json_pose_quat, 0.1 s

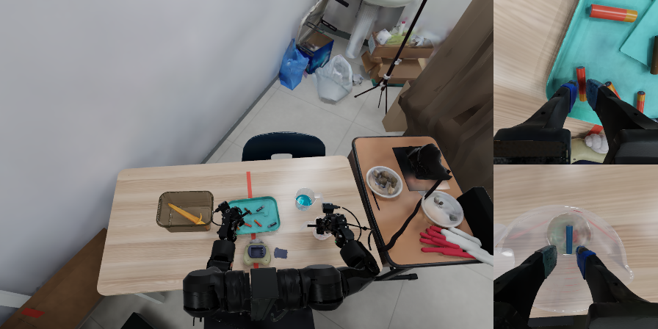R 289 -307 52, 20 -1 -98, -7 -100 0, 21. L 335 76 19, 18 -6 -98, 50 -86 15, 10. Camera -109 45 1244, 53 -2 -85, -4 -100 0
{"right": {"position": [0.289, -0.307, 0.052], "rotation": [0.003, 0.994, -0.037, 0.100], "gripper": 0.021}, "left": {"position": [0.335, 0.076, 0.019], "rotation": [0.054, 0.960, 0.263, 0.079], "gripper": 0.010}}

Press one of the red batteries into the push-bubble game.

{"right": {"rotation": [0.004, 0.994, -0.038, 0.100], "gripper": 0.022}, "left": {"position": [0.338, 0.080, 0.041], "rotation": [0.051, 0.959, 0.262, 0.091], "gripper": 0.000}}
